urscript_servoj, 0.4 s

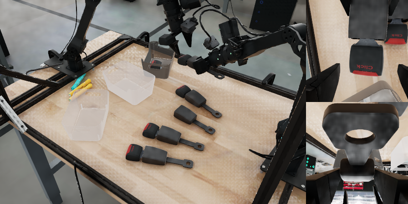R joints -31 95 55 1 -14 -11, 194 -50 132, 18 77 -61, -97 23 -1, 50. L joints 28 117 111 -63 4 38, 204 32 167, 10 -33 -94, -97 18 -16, 61. Camera -647 -421 705, 62 44 -65, 58 -82 0
servoj([-0.5403, 1.6533, 0.9601, 0.0106, -0.2477, -0.1873]) # right
rq_move(95) # right
servoj([0.4936, 2.0487, 1.9327, -1.1005, 0.0764, 0.6718]) # left
rq_move(61) # left

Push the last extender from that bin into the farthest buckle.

servoj([-0.5776, 1.6120, 0.8332, 0.1234, -0.2457, -0.1785]) # right
rq_move(227) # right
